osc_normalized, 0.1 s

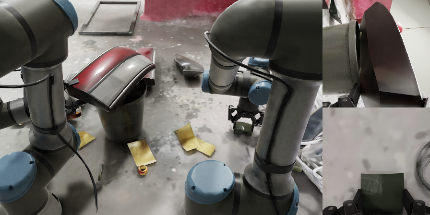R 404 -444 7, 0 0 -100, -18 -98 0, 66. L 301 139 252, 41 -90 12, -12 8 99, 82. Camera -424 -151 796, 77 3 -64, 4 -100 0

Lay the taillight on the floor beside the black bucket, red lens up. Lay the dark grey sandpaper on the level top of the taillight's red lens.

[0.000, -0.001, 0.012, 0.000, 0.000, 0.000, -0.28, -0.002, -0.001, 0.002, 0.000, 0.000, 0.000, 0.07]
